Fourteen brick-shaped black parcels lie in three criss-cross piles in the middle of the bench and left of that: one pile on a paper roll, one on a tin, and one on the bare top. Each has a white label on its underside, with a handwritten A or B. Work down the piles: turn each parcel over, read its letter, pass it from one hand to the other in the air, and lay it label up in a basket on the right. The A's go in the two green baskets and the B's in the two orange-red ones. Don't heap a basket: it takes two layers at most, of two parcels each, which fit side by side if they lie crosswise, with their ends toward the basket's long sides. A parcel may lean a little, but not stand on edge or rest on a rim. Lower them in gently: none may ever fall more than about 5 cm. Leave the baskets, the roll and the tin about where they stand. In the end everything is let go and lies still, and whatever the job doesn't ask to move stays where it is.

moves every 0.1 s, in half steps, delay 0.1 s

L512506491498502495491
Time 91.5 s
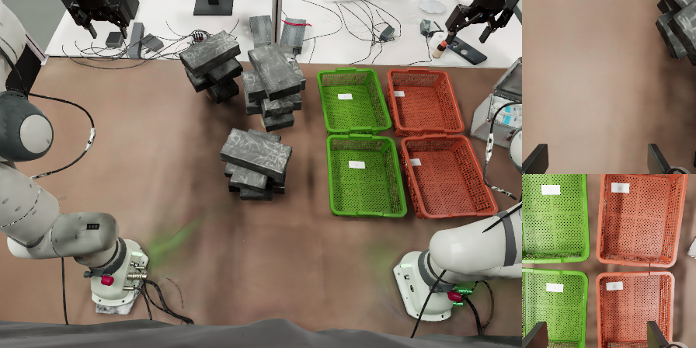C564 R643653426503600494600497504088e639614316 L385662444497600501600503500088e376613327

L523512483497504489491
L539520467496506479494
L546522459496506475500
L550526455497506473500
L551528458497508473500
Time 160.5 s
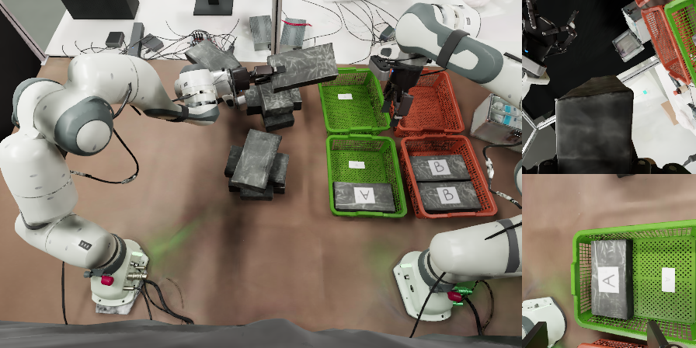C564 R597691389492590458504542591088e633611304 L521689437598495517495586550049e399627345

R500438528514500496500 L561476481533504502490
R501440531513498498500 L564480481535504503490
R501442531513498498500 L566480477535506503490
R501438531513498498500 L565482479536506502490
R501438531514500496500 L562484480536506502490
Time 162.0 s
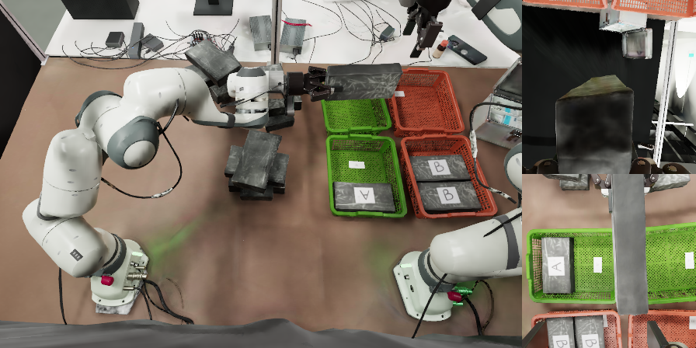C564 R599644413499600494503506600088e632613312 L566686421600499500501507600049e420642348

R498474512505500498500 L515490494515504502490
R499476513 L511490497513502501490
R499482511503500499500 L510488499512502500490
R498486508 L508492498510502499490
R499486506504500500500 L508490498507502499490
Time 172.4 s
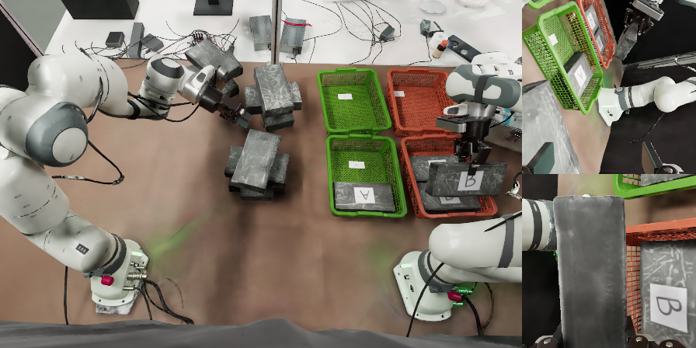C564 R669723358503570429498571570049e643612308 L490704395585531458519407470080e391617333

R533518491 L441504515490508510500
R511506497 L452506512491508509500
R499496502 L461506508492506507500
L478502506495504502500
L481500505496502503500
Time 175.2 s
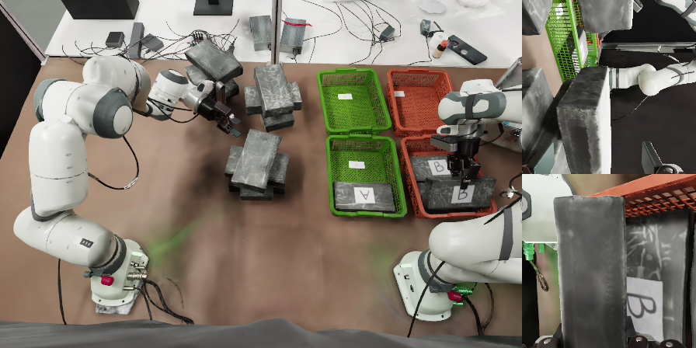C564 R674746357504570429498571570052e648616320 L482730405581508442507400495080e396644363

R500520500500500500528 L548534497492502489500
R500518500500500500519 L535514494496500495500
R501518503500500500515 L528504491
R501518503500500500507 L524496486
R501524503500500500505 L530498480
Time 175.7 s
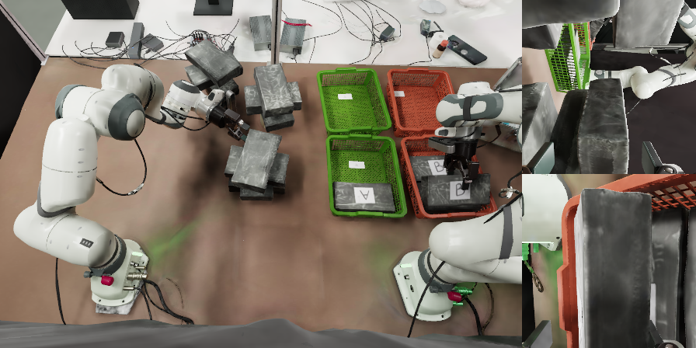C564 R674750357504570429497571570086e649618322 L491736403581500441501400500080e399653368

R501514503 L522500489
R503508504 L513500493
R502506501 L510498494
R502510501 L515498490
R502512501 L517498491
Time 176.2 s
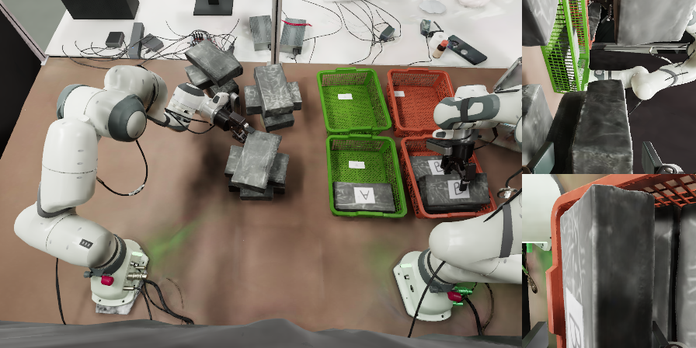C564 R674753358504570429497571570088e650619325 L495737400581500441501400501080e401652367

R502510501 L513498493
R502510501 L513498493
R502508501 L512498491
R502504501 L508500493501500498460
L505500496501500498460
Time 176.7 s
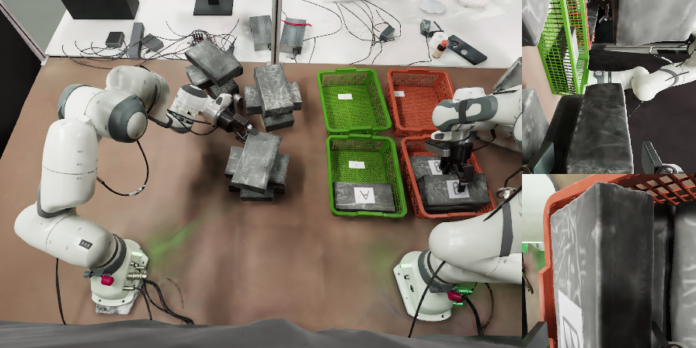C564 R674756358504570429497571570088e650620326 L498736398581500441500400500078e402652366

L502500501500500500460
L502498501500498500460
L502498501500498500460
L501504498500500500460
L501504498500500500460
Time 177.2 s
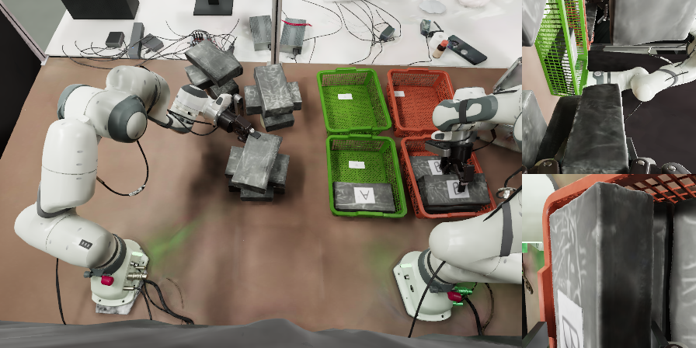C564 R675756358504570429497571570088e650620327 L498736398581500441500400500048e402652366

L500502500500500500460
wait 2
R499498513
R499496527
R497478537
R495462538
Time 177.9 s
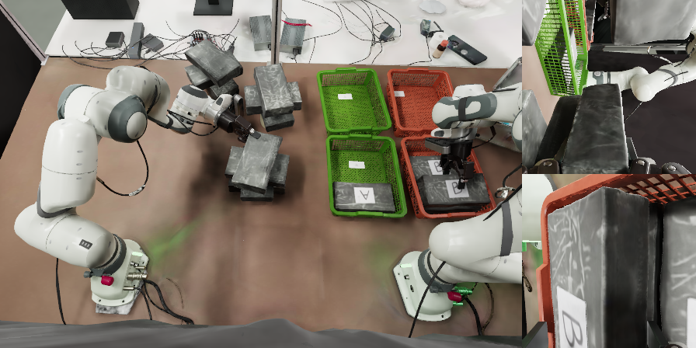C564 R675754361504570429498571570088e650620327 L498736398581500441500400500048e402652366

R496440528
R495432513
R490432506
R483436509503498502500
R474442513507494504500 L497488501
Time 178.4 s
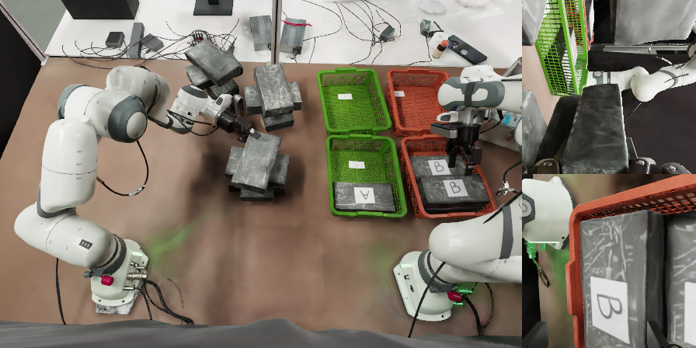C564 R674739367504571429498571571088e648617322 L498736398581500441500400500048e401651366

R468444512509492505500 L496474503
R459448512510490506500 L493448501496500503490
R454454513512490507500 L492424498491498504490
R451458514512490507500 L495420484481498510490
R452456512512488507500 L501426473472498514490
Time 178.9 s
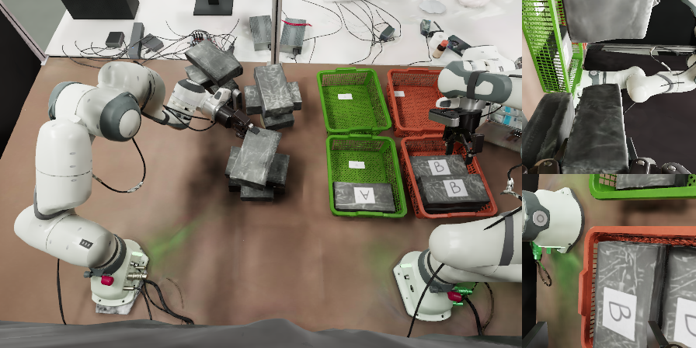C564 R664725371507577437489564576088e643613312 L497727398581501441504400504048e400646363

R451456514512488507500 L514434467469496515490
R452456512512490507500 L520438468468496516490
R454456513510490506500 L531442469469494519490
R454456516510488506500 L537444470468494516490
R452454517513488505500 L546448471468496516490
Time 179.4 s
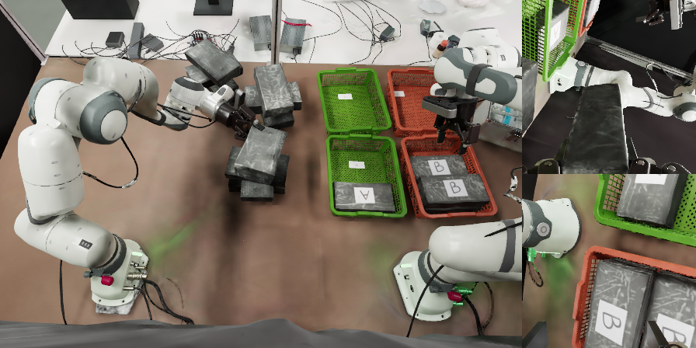C564 R652713375509584446477554581088e639610301 L502714390582499443520407531048e398635354

R453454515513490505500 L548452472468496516490
R454454513512490507500 L552458476471496516490
R453456515512488507500 L554458477471494516490
R454456518512488507500 L557464479471496516490
R453456515510488506500 L561466481471496516490
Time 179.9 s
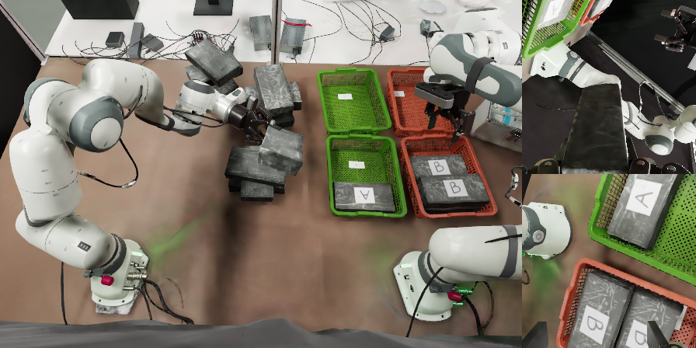C564 R640700380510590458466543584088e636609293 L515705382584498446533423555048e401630348

R453456515510490506500 L562470484471496516490
R453456515512490507500 L564472488471496516490
R453454515512488507500 L566476489471496516490
R453454515513488505500 L567480491469496515490
R454456518510488506500 L567486494469496515490
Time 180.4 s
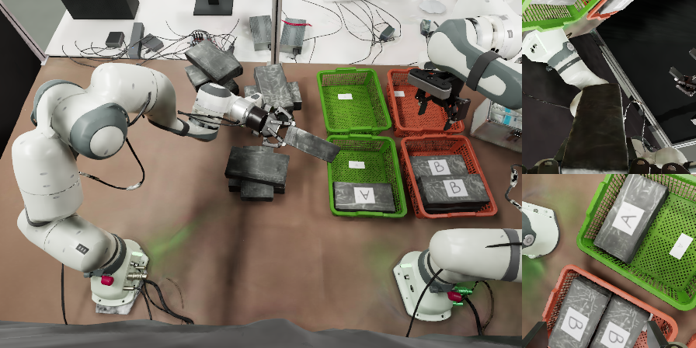C564 R628688384509595469455531584088e635609287 L531701378586498449542447573048e405630346

R454454516512488507500 L566486496472496514490
R454454516512490507500 L568490501472496514490
R453454515513490505500 L571492501471496516490
R452456517511488504500 L569498504471498516490
R453456519510488506500 L568498506472498514490
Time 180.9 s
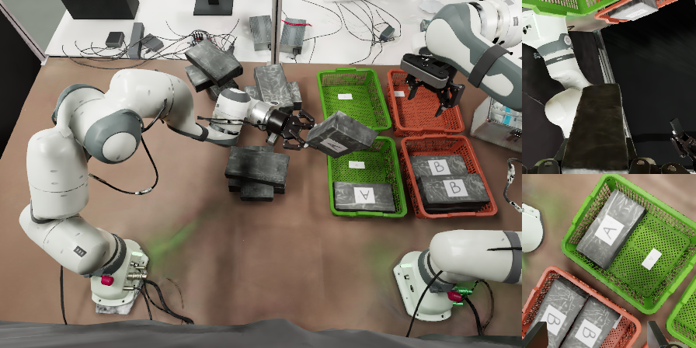C564 R616675388507598481445519581088e634609284 L549702376588499452546475585048e412635347

R454456518510488506500 L566500509472496514490
R454454518512488507500 L568504510472496514490
R456458517510490506500 L555502508474496513490
R463466513509492505500 L540496506478498511490
R471476511507494504500 L524494506482498508490
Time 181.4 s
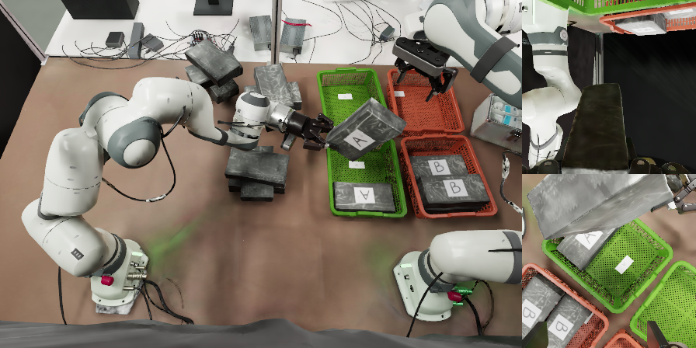C564 R604663392504600492436508576088e634609283 L564706377589501455545502589048e420644349

R482488508 L514490503489500503490
R486490508503496502500 L511492501489500503490
R486488508 L509490500486500504490
R482486508503496502500 L508488502489500503490
R485488506 L508490502490500501490
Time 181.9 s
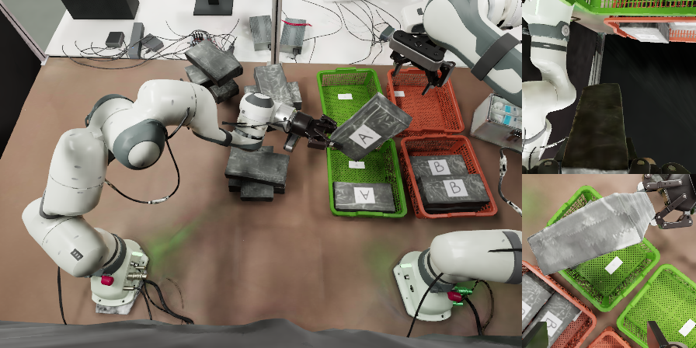C564 R600659394502600496433504574088e634609284 L567706378589501455544514589048e422646349

R488492505503496502500 L506492501490500501490
R488492505 L506490501492500502490
R486492504503498502500 L507488499492500502490
R488492505 L507488499492500502490
R491496504 L504490500464500514490
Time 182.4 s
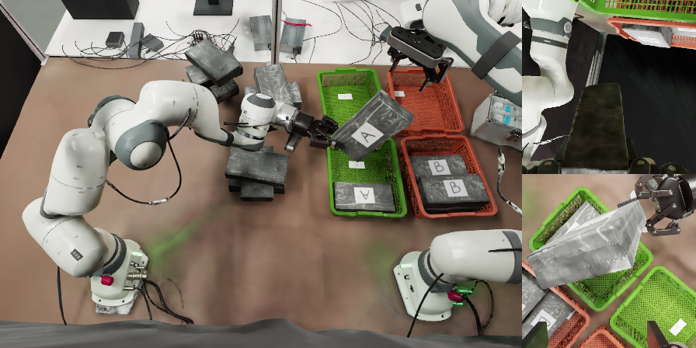C564 R597656395501600499431502573088e633609284 L568707378590502455543521588048e423647349

R496500503 L502490501436500528490
L501486503417500538490
L502486501408500545490
L501488498406500546490
L499488497403500546490
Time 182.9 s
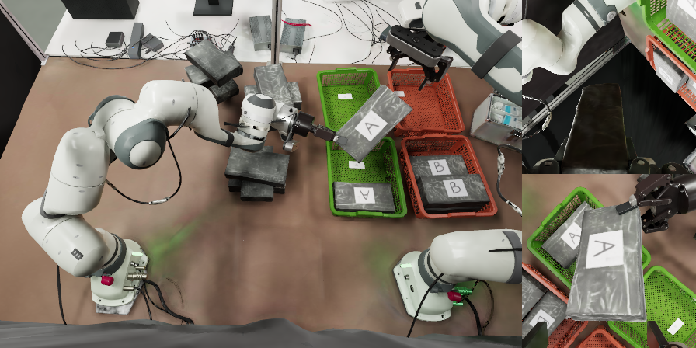C564 R596656395501600499431501573088e633609284 L569707378590501455525582552048e422648350

L498486499419500537490
L498486499435502530490
L498486499466502515490
L500488500492500502490
L500488500
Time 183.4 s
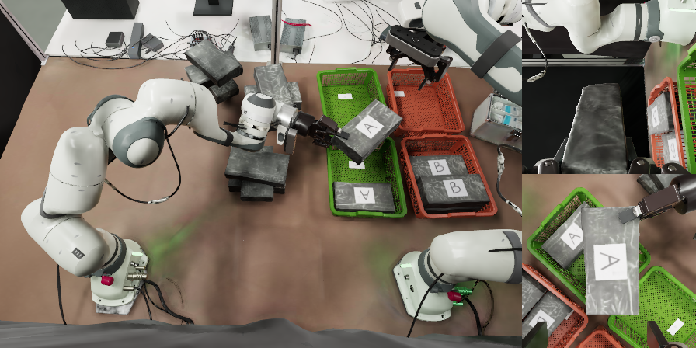C564 R596656395501600499431501573088e633609284 L569707378589501455499600501048e421647350

L501488498
L501488498
L500486500
L500490500
L498496499
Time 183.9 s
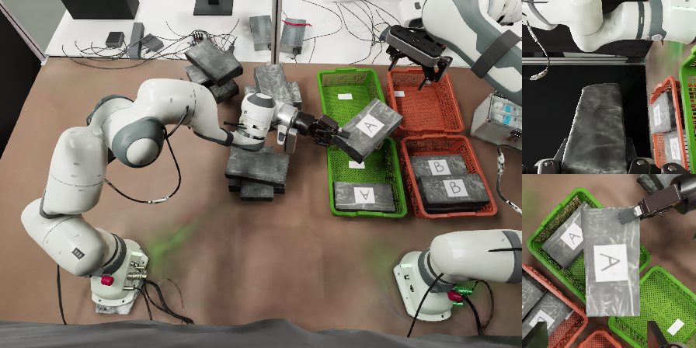C564 R596656395501600499431501573088e633609285 L569705378589500455500600500048e421647350

hold
hold
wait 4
R497514498495502497500 L500504496507504504490
R492526498490506494500 L499508493513506505490
R486546497482512488500 L499512490524510511490
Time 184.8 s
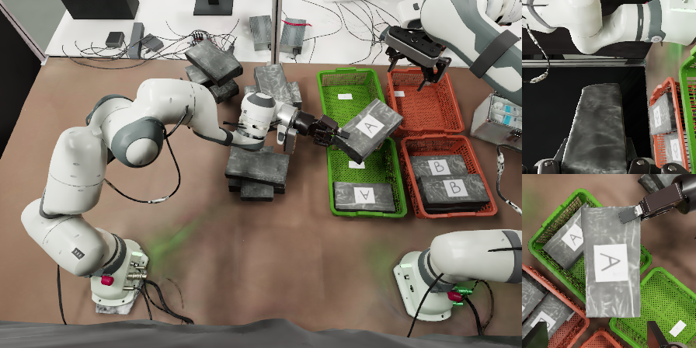C564 R596658395502600497432504574088e633609286 L568706378589502454499600503048e421646350

R483554497478516483500 L497516489529510514490
R481560494476516482500 L496518486530512517490
R480558495478516483500 L496518486530512517490
R482556495476518482500 L498522487531512515490
R481554494476518482500 L497520489531512515490
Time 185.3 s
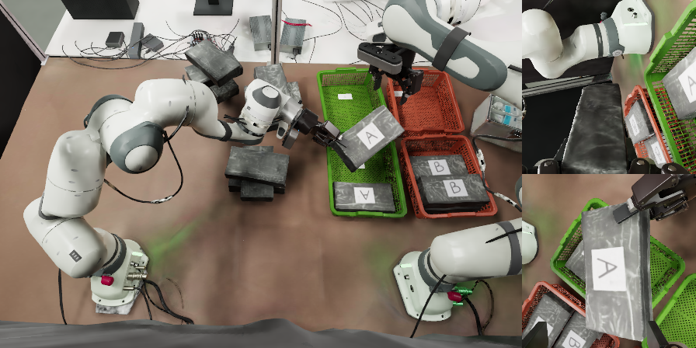C564 R591673393513596475446528579088e630611303 L567710374582525448490595529048e423643345

R480556495476516482500 L496520486531512515490
R481556496478516483500 L496518491532512516490
R481554494476516482500 L496518491531510515490
R480556495476516482500 L497518489530510517490
R480556495477516480500 L497520489531510515490
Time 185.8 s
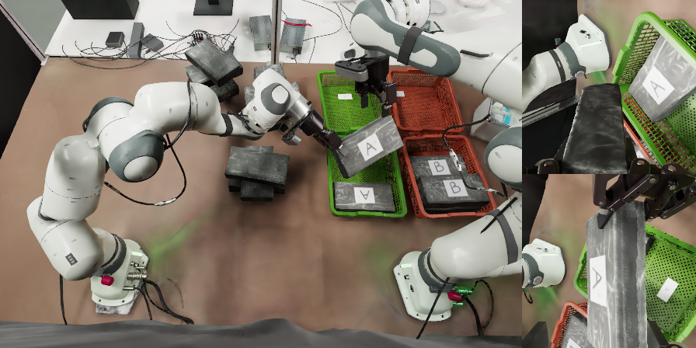C564 R586689391521585451464553577088e627618323 L566714370572549450483581556048e425641340

R480556495479516481500 L497518489532512516490
R487552486481514485500 L497510496517506510490
R495552481485510489500 L499504502504500505490
R500528484494506494500 L498502508
R502522480 L500502504
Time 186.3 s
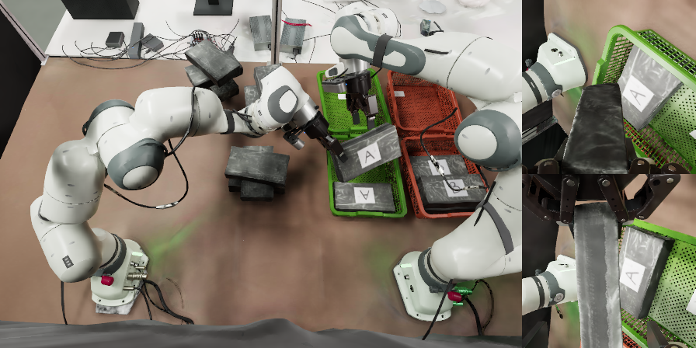C564 R583704388525572435481570569088e623627336 L565717368564562455481570569048e427639336

R506520476
R509528471
R507520483
R506512490
R507510488
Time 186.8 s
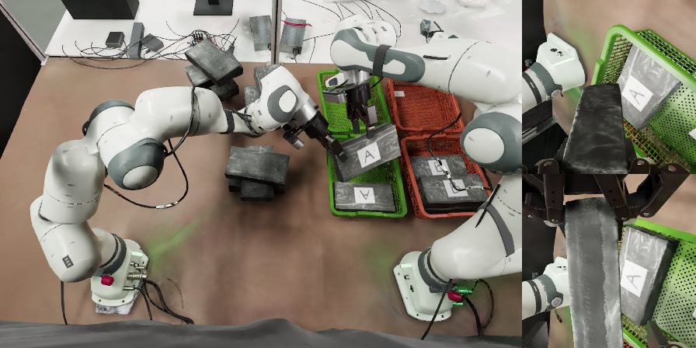C564 R584709384524572435482570569088e624625334 L565717368564562455481570569048e427639336

R506514485
R505512487
R504510489
R505510487
R505512487
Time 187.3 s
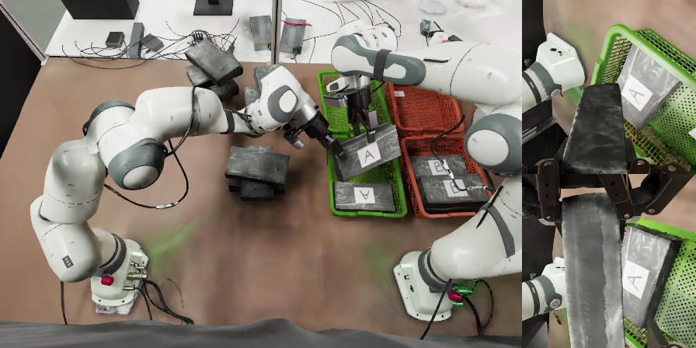C564 R585712381524572435482570569088e625623332 L566717368564562455481570569048e427639336

R505506491
R502502497498500499460
R501500498498500499460
R501500498498500499460
R501500498501500498460
